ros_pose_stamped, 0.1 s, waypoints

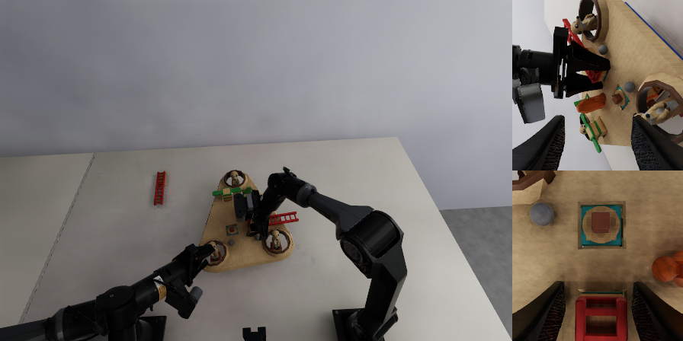R 282 -6 124, -9 42 -90, 99 13 -3, 50. L 151 103 223, 61 -62 -50, -27 43 -86, 50. Camera -96 -35 887, 62 0 -79, -3 -100 -3
right_pose: {position: {x: 0.2822, y: -0.0057, z: 0.1240}, orientation: {x: -0.647, y: -0.729, z: -0.133, w: 0.177}}
right_gripper: {position: 0.0496}
left_pose: {position: {x: 0.1512, y: 0.1034, z: 0.2231}, orientation: {x: -0.283, y: 0.818, z: -0.453, w: 0.214}}
left_gripper: {position: 0.0498}

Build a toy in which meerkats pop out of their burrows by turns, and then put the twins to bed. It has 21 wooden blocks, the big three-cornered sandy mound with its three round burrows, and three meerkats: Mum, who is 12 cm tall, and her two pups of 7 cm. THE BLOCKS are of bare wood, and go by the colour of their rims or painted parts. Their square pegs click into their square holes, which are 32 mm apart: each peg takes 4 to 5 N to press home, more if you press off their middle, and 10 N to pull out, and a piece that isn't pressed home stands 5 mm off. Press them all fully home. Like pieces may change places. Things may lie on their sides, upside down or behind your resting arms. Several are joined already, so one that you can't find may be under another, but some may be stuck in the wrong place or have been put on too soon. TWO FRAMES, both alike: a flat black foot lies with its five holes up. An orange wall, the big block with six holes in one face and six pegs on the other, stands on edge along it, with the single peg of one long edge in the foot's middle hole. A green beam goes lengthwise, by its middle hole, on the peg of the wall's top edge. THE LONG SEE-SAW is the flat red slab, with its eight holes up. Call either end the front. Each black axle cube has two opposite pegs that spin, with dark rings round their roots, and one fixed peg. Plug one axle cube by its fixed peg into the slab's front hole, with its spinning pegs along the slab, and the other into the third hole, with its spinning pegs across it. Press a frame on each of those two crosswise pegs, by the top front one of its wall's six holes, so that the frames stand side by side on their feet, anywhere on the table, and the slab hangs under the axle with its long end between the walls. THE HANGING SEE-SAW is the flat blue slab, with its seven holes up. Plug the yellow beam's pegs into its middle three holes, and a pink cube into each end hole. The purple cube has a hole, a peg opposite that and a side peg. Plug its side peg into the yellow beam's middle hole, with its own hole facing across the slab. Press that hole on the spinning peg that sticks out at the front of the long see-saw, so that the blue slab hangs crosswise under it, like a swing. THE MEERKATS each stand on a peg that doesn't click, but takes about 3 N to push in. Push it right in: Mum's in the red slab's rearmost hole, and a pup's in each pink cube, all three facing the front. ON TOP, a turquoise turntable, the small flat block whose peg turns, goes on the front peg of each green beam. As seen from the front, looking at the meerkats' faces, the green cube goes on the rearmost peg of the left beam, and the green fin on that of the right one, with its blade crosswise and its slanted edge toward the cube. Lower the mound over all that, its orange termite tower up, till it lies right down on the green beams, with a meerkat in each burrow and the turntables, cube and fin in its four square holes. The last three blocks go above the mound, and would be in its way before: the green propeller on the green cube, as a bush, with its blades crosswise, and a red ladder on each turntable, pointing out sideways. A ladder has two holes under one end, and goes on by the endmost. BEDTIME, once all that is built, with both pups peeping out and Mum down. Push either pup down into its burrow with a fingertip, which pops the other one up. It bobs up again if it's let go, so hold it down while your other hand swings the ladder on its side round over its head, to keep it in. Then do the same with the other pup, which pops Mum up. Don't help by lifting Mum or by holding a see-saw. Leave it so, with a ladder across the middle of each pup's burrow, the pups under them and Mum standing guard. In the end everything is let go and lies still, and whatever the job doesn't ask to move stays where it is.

right_pose: {position: {x: 0.2918, y: -0.0201, z: 0.1742}, orientation: {x: -0.644, y: -0.730, z: -0.141, w: 0.179}}
right_gripper: {position: 0.0492}
left_pose: {position: {x: 0.1926, y: 0.0976, z: 0.2388}, orientation: {x: -0.409, y: 0.778, z: -0.431, w: 0.202}}
left_gripper: {position: 0.0491}
